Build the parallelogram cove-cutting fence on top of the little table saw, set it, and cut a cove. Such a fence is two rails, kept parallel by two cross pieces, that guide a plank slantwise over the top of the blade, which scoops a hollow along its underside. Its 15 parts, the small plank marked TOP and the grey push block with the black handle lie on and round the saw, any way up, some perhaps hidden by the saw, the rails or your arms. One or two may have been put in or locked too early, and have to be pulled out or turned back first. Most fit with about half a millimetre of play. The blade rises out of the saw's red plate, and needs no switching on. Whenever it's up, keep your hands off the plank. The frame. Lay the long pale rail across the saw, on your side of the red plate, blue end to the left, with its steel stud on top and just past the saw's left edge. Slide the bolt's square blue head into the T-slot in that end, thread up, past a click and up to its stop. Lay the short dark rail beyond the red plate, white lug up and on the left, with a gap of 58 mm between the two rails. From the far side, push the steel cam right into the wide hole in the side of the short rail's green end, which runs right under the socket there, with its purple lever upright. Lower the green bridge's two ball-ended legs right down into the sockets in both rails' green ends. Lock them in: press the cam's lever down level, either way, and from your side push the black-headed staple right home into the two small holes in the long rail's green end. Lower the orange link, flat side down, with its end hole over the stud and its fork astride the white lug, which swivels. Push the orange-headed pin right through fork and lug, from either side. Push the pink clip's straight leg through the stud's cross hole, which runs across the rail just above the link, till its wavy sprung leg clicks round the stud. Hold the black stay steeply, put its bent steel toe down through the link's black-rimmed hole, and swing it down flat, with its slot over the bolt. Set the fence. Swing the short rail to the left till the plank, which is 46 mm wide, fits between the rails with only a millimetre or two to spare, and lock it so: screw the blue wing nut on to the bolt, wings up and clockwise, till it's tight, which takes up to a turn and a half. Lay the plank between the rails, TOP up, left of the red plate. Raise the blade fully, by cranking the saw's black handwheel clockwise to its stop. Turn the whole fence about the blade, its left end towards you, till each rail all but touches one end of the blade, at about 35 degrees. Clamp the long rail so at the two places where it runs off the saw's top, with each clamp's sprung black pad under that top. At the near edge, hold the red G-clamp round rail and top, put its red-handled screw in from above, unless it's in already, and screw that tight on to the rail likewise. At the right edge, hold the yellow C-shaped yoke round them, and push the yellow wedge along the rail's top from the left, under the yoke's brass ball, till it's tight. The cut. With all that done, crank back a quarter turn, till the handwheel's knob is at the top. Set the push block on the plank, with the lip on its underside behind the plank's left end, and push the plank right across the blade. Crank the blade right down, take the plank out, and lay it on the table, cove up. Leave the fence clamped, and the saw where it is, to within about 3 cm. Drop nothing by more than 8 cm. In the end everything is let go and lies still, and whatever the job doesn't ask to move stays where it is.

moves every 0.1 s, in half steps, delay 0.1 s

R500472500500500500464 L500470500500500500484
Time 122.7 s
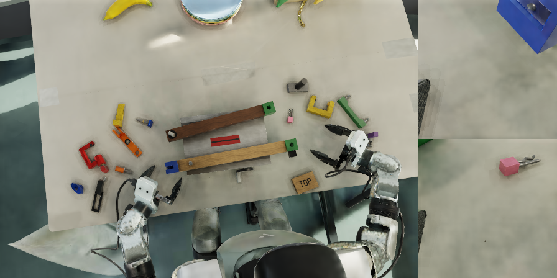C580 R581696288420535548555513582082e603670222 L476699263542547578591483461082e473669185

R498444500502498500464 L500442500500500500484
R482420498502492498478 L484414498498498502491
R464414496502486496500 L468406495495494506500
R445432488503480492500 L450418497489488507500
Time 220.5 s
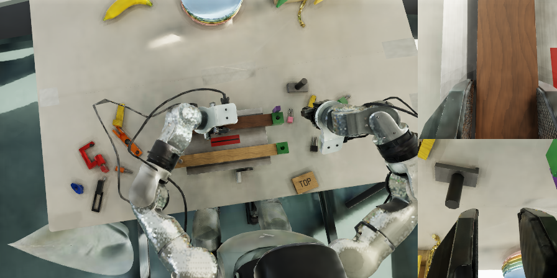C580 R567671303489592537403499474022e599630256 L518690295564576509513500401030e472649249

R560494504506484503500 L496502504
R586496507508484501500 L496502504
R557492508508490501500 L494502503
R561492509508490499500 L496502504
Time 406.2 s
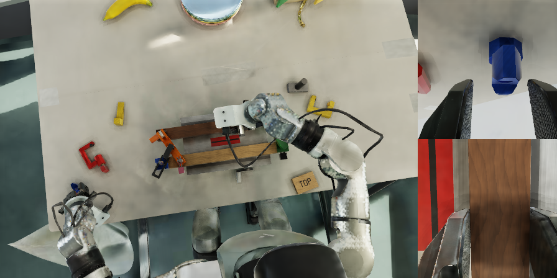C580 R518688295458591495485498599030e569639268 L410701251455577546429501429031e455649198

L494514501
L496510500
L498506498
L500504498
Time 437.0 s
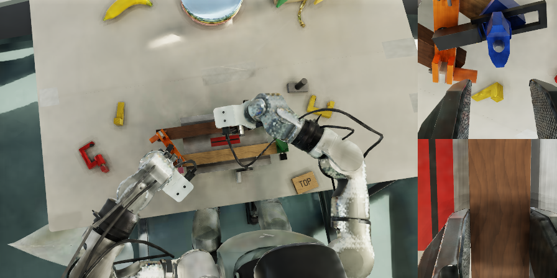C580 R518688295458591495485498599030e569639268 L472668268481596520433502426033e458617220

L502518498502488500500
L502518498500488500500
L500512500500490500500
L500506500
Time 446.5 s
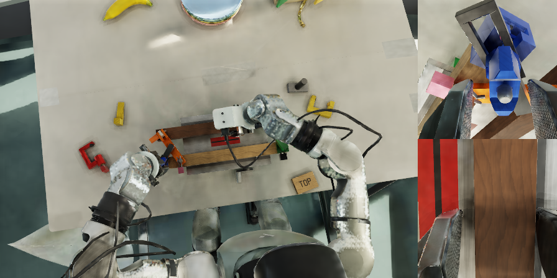C580 R517689295458591494484499599040e569639268 L474679269521596516437500578031e460614223

R508472503500500500539 L496482500500484500500
R518444504500502500539 L494462497502470500500
R534436504503514506525 L496454500501458494500
R544444501505524513506 L498460498499456490500
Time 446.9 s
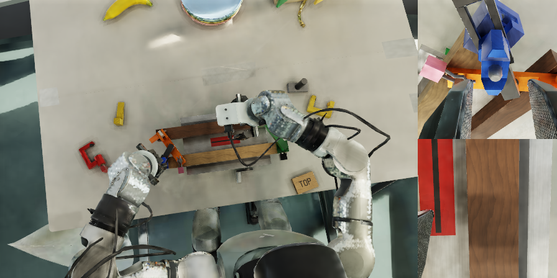C580 R520683296458591496487498599076e572637268 L473674270518596521430498571031e460613221

R545462497506532519500 L505468511504458482500
R539474494506534519500 L512472523508460479500e496510500
R539482488508536521500 L515478532511462473500e494512503
R540482484510536521500 L516476538515464471500
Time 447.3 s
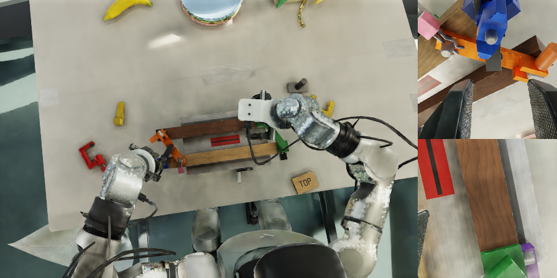C580 R530677297451586510508494599079e584636265 L473669273520594528414503551031e460613221

R543486470510536519500 L513476544517464474500
R544484461512534519500 L508484541515462473500
R547486453512534519500 L500490538513460475500
R548486451512536521500 L496492538513460477500
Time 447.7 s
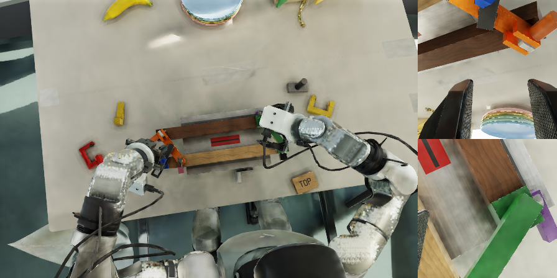C580 R540677292447580527534490594079e597642257 L474666279524588541406511531031e459614221

R546486451512536521500 L490496535508458479500
R546484451514536522500 L486498533506458479500
R544484450516534522500 L483498528504458478500
R544484450518534524500 L479498526504458478500
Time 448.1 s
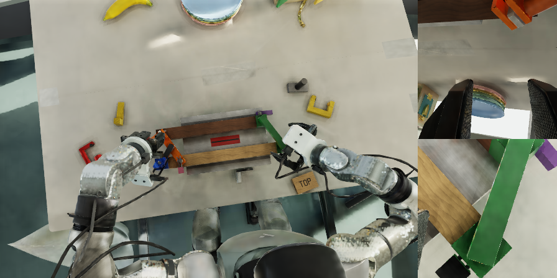C580 R551678283449573544557490582079e608646242 L471665285522583552402520509031e459615222

R539488454520532524500e531520377 L478500522504458480500
R537490458522532522500e510550372 L476500520502458482500
R532484481525524513500 L481500512500470486500
R537504476520520504500 L481502510500472486500
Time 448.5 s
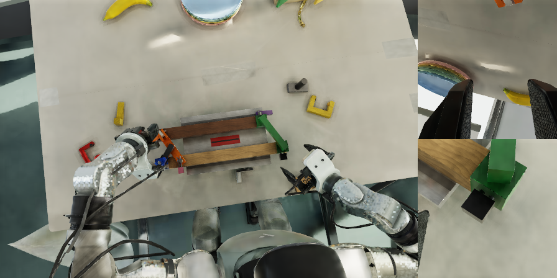C580 R559680273451564559575496567079e614648219 L467665289516580558405529486031e459615222

R534526463513518505500 L479502508497472488500
R529534453511518509500 L479502508498470486500
R518522462518518516500e474498409 L475502505498470486500
R523536454513518513500e462520403 L477502504498470486500
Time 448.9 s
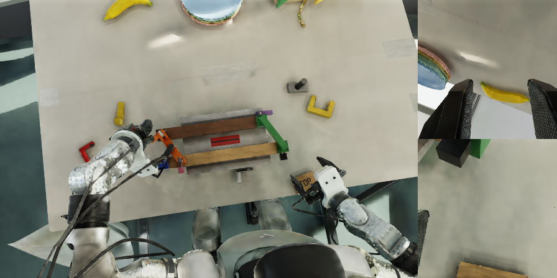C580 R567685267459558570584494554079e613641203 L464665290511579560411534471031e459616222

R527556439505516509500 L477502504496470485500
R525558434503514508500 L476502501496470485500
R523558434501514510500 L476502499496470485500
R521558432501514512500 L478502498496470485500
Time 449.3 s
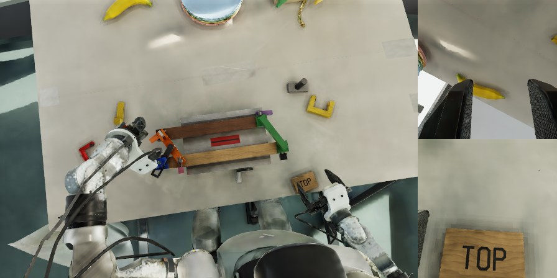C580 R574693260466551579591495542079e606645189 L460665291506580559419539456031e459616223

R508540449499508508500 L472504495492464483500
R496520465495502506500 L469504493490460481500
R488506479494498503500 L467504488488458479500e494512499
R490504481493500505500 L469502487486458476500e494512499
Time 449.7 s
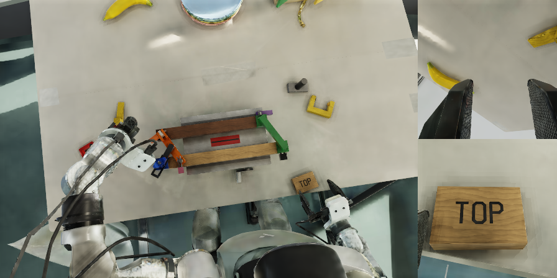C580 R577698255469548582593496537079e601647183 L455665289500583556433541438031e459616223

R490504481493500505500 L475494487488460477500
R490504481493500505500 L479488490491460475500
R491502487 L482496484489462475500
R493500493 L480500480487462472500
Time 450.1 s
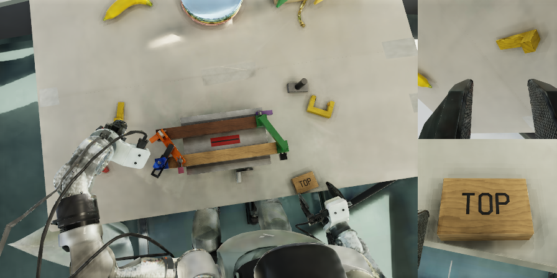C580 R576699253469549581593498537079e601646183 L450665287498588548454542422031e458618223

R496500498 L482502476485462472500
L483502474483462472500
L489502473483464470500
L489504471483464470500
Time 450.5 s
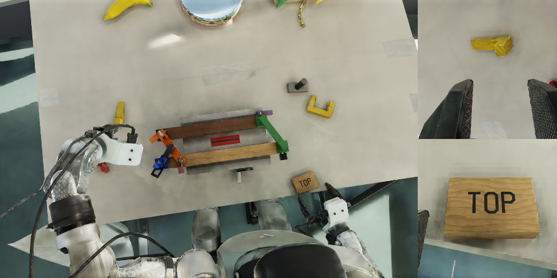C580 R576699252468549581593499537079e601646183 L447665282501592540478539410031e458618223

L495504471483466468500
L495506469482466466500
L499506470482468464500
L503506472484470464500
